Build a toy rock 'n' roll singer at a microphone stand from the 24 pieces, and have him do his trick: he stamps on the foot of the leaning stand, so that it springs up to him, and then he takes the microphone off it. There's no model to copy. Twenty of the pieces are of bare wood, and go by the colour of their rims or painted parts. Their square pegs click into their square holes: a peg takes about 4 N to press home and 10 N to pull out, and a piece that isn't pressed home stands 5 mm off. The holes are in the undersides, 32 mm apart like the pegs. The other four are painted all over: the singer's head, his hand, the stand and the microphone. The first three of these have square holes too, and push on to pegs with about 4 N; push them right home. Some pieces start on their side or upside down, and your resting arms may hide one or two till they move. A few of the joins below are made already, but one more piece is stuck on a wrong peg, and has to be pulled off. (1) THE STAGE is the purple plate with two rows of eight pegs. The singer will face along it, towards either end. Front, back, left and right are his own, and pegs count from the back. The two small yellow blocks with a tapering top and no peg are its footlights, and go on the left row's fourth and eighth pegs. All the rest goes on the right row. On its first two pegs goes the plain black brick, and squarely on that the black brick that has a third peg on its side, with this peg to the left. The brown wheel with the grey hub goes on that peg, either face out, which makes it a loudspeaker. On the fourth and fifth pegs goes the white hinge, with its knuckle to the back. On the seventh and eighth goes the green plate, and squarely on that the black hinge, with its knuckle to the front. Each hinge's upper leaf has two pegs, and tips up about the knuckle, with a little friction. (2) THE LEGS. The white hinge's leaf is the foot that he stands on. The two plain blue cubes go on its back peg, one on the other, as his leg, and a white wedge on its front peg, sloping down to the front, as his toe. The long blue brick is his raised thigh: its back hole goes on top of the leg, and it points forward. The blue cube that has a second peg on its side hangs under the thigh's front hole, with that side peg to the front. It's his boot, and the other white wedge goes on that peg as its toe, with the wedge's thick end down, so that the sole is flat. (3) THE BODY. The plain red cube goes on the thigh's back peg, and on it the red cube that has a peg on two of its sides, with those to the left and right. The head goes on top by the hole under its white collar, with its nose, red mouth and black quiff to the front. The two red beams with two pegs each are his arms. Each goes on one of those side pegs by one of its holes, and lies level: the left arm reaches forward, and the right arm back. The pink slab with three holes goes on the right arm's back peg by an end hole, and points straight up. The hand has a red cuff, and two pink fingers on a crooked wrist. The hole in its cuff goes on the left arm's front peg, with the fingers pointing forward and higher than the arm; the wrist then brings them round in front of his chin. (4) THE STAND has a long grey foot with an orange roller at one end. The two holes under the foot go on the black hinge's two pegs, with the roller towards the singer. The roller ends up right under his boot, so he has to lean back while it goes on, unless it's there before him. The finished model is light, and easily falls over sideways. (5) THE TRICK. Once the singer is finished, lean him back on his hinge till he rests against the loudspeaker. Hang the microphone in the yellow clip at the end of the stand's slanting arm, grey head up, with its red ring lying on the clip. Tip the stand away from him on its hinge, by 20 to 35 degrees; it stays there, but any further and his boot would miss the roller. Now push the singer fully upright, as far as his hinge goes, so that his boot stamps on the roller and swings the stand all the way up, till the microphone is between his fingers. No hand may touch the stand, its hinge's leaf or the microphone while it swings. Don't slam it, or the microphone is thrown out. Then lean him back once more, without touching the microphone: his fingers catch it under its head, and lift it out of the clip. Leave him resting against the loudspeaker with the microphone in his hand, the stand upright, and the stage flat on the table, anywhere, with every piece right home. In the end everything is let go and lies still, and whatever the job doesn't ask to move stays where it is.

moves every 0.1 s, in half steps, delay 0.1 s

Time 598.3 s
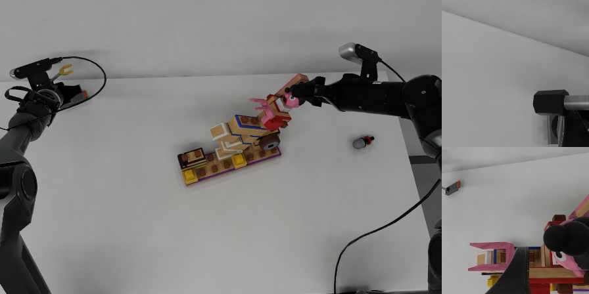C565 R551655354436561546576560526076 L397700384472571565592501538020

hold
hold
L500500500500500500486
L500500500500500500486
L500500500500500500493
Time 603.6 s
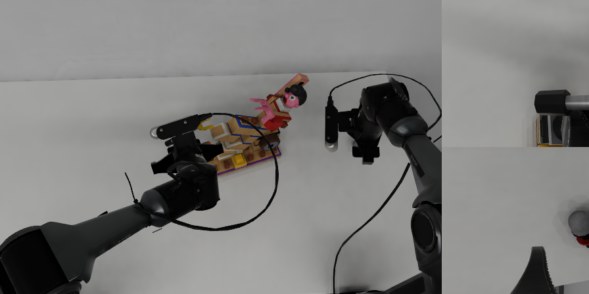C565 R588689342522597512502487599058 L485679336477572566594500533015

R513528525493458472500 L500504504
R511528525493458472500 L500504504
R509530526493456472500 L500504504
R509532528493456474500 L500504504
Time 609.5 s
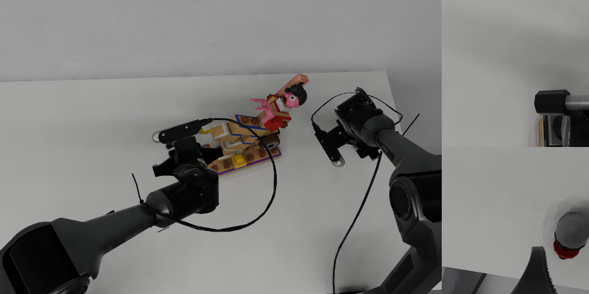C565 R594702349540590518460499592058 L485684336475570567594501533015

hold
hold
L497520486492498506490
L493540472485498511490
L496560468481498511490
L496578468480498509490
L494584464477498511490
L492588462477498511490
L490584463477498513490
L492580464477498511490
L497552474486498507490
L503528482492500504490
L502512492496500502490
L502494502502500500490
hold
hold
L502502496
L502502496
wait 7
L504502498
hold
R508520504 L502500500
R516538509 L500498500
R521554511 L500498500500500500514
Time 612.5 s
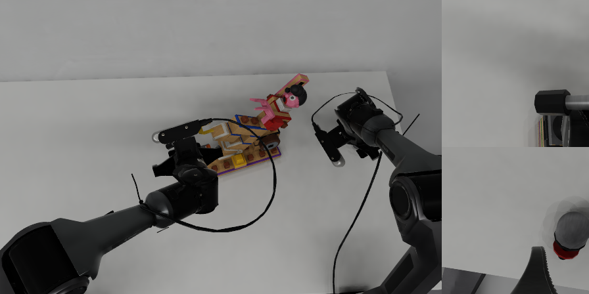C565 R595704350540590519459499591058 L485684336476570567594501533015

R521558511502500500500
R514542509
R506522506 L502484494500498498491
R502508504 L507474486500498498491
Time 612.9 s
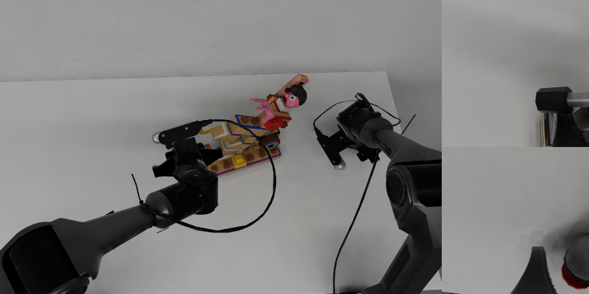C565 R597711352539590520459498591058 L485684336476571566595502533023

R502504500 L507468482500498498495
R502504500 L503462484
R500504498 L501462488504496496500
R500504498 L500466492504496496500
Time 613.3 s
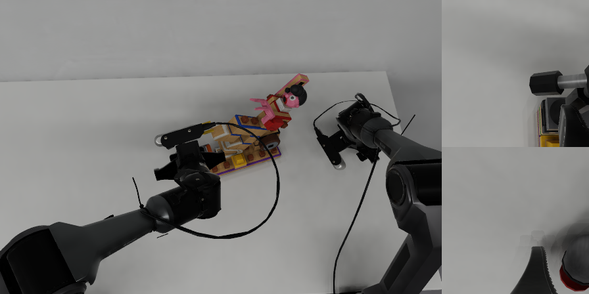C565 R597711352539590520459497591058 L486682333476571566595502532019

R500504498 L498470490
R500504498 L497474488502496500500
R500504498 L499474486
L497478488
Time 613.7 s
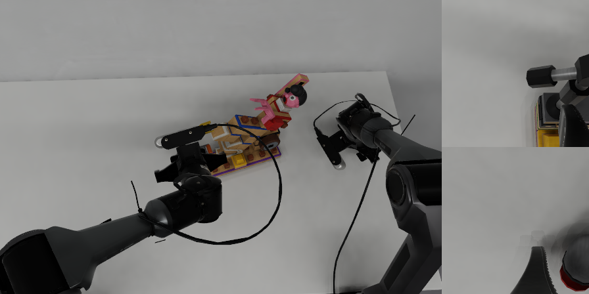C565 R597712351539590520459497591058 L487680331476571567595502531019

L496480494
L494480498
L494482500
L494482500
L494482500
L494482500
L494484500
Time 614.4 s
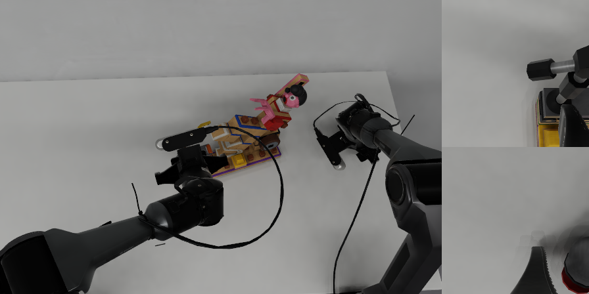C565 R598712351539590520459498591058 L487679330476571567595502532019

L496486502
L498490502
L500494502
L500494502
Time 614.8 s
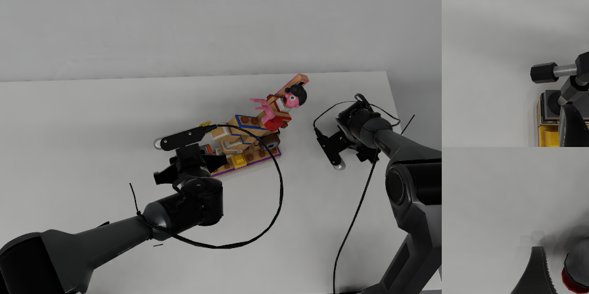C565 R598712351539590520459498591058 L487678330476570567595502532019

L498494502
L498494500
L498494500
L498494502
L498496500
L498496500
L498496502
L498496502
R500500500500500500460 L498494500
R500500500500500500460 L498496500
R500500500500500500473 L498496500
R500500500500500500490 L498496502
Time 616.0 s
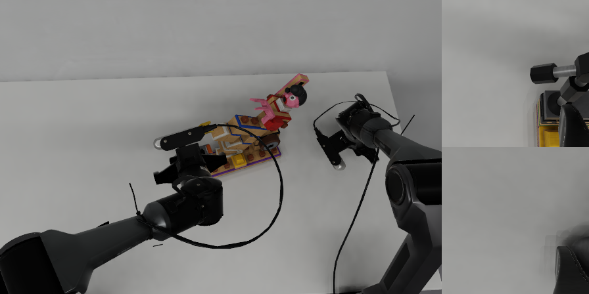C565 R598712351539590520459498591026 L487678330476570567595502532019

R500500500500500500490 L500496502
R500500500500500500490 L498496500
L498496502
L498496502
L498496500
L498496500
L498496502
L498496502
L498496500
L498496500
L498496502
L498496502
L500496500
L498496500
L498496502
R500482502 L492482500498498498500
R500464502502502500490 L484468497496498496500
R494438502502500502490 L464442496491506488508
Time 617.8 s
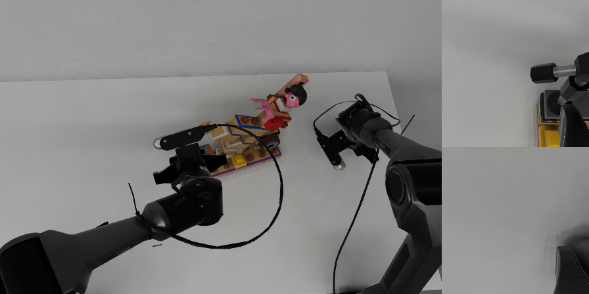C565 R598711351540590519459498591026 L487677329477571566595501532019

R488416503 L446422495487512479508
R474390495506500506490 L429414487487520477511
R465376482510504510490 L423418476487526477507
R453388470511508517490 L433436469493528482509
